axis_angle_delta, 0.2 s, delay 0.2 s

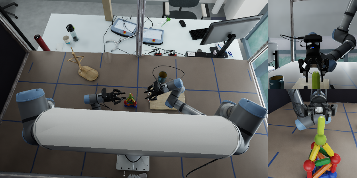R 441 -79 168, -13 81 -58, 99 16 0, 54. L 410 101 217, 16 -99 0, -99 -16 0, 40. Camera -144 5 1489, 44 1 -90, 4 -100 1

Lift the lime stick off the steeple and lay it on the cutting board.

right position: 0.0 0.0 0.0; gripper: 5.4
left position: 0.9 -4.5 0.1; rotation: 0.01 -0.13 0.99 0.1; gripper: 4.0
